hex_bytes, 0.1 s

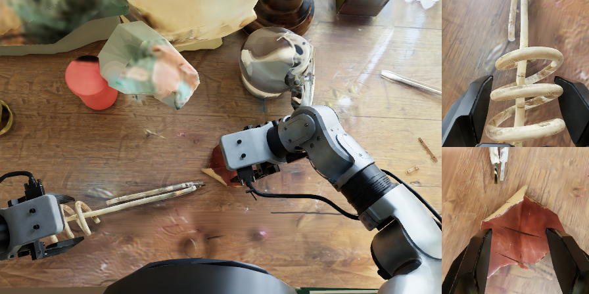R 57 675 117, -59 79 -17, -27 1 96, 45. L -183 638 23, 62 76 18, 28 -1 -96, 54. Camera 689, 6 98 21, 100 -6 0

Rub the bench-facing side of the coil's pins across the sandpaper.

8068068018008008007507DE80E81880B8357FE779
